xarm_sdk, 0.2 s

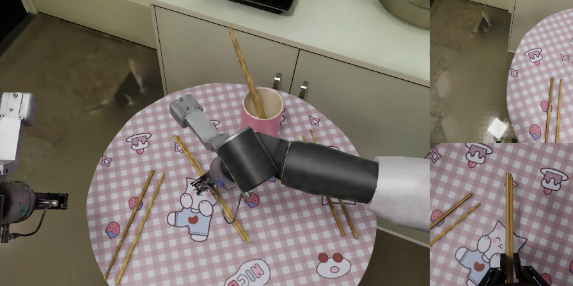R 500 -3 61, 36 13 -92, 35 -94 0, 10. L 490 271 132, 40 -12 -91, -27 -96 0, 14. Camera 122 73 823, 51 -12 -85, -23 -97 0
right.set_servo_cartesian([500.5, -2.5, 61.1, -179.8, -22.4, 20.1])
right.set_gripper_position(121)
left.set_servo_cartesian([490.4, 270.6, 131.5, 179.7, -24.9, -15.3])
left.set_gripper_position(174)

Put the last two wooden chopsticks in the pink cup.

right.set_servo_cartesian([501.6, -3.4, 63.9, -179.9, -22.6, 20.0])
right.set_gripper_position(0)
left.set_servo_cartesian([490.1, 270.7, 131.2, 179.7, -24.9, -15.3])
left.set_gripper_position(178)
